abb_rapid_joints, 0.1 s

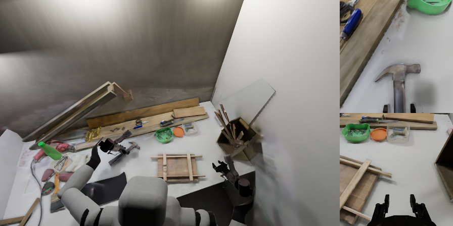R joints -32 34 44 -111 20 36 53, 368 -420 146, 75 33 -58, 39 -92 -2, 43. L joints -40 50 48 -83 -26 55 -38, 495 270 31, 30 -28 -91, -68 -73 1, 48. Camera -47 -69 1232, 62 0 -79, 3 -100 3
T_ROB_R: MoveAbsJ [-32.4,34.4,43.8,-111.4,19.7,36.4,53.0], vmax, fine, tool0;
T_ROB_R: g_MoveTo 42.6;
T_ROB_L: MoveAbsJ [-39.5,50.4,47.9,-82.9,-26.5,54.9,-38.3], vmax, fine, tool0;
T_ROB_L: g_MoveTo 47.6;

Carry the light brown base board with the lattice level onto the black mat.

T_ROB_R: MoveAbsJ [-31.2,36.1,42.6,-110.7,20.7,39.6,53.7], vmax, fine, tool0;
T_ROB_R: g_MoveTo 36.9;
T_ROB_L: MoveAbsJ [-42.2,52.5,47.4,-87.8,-26.9,58.9,-40.4], vmax, fine, tool0;
T_ROB_L: g_MoveTo 36.5;
